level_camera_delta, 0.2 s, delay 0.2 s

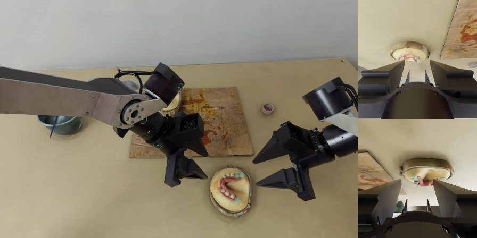R 166 454 273, -66 75 6, -9 -1 -100, 52. L 48 444 284, 66 74 -7, 10 0 100, 53. Camera 515, 0 73 68, 100 1 0

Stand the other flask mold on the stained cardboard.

R510506481501501501499 L497516477500500500499
